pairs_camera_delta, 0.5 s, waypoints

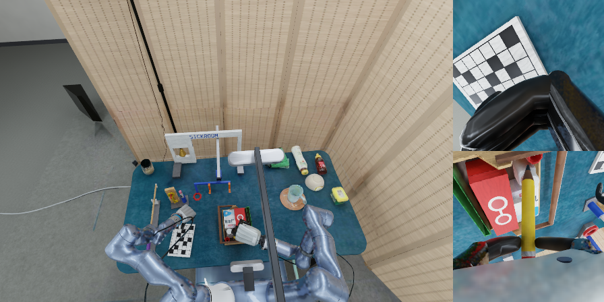R 63 379 1055, -30 9 95, -94 -19 -28, 14, tips -5 99 111, -22 109 141, -25 79 89, -39 79 74, -58 82 68. L -221 409 1204, 1 82 57, 54 -49 68, 63, tips 6 84 133, 23 137 146, 24 77 86, 39 75 74, 56 75 66. Camera 1249, -3 -62 -79

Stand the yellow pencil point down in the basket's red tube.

R: position x=-38 y=+2 z=+2 rotation rx=+14.6 ry=-3.6 rz=-15.5 grip=-14 thumb thumb_x=+0 thumb_y=+0 thumb_z=+0 index index_x=+0 index_y=+0 index_z=+0 | L: position x=+0 y=+0 z=+0 grip=+7 thumb thumb_x=+0 thumb_y=+0 thumb_z=+0 index index_x=+0 index_y=-1 index_z=+0
